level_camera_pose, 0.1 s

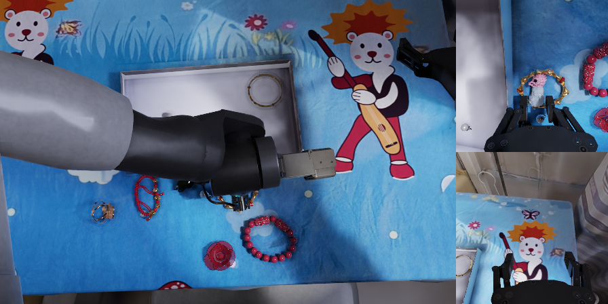R 287 692 369, -10 56 82, 99 -3 15, 72. L 13 870 206, -2 99 15, 14 16 -98, 24. Camera 906, 0 96 29, 100 0 0
R572673342490556582599497515072 L503718301498599515514516402024

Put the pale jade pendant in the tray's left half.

L503723301498599515515515402025
